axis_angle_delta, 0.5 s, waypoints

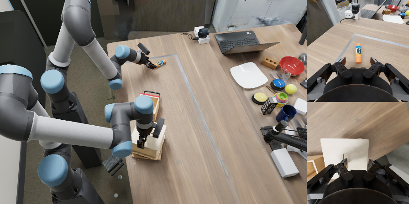R 411 -166 137, -3 -5 -100, -54 -84 5, 74. L 578 405 61, 66 25 -71, 35 -94 0, 85. Camera 325 -704 1220, 13 56 -82, 97 -23 0

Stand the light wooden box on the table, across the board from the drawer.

right position: 0.0 0.0 -0.1; rotation: -0.24 0.96 0.17 0.1; gripper: 3.4
left gripper: 8.5
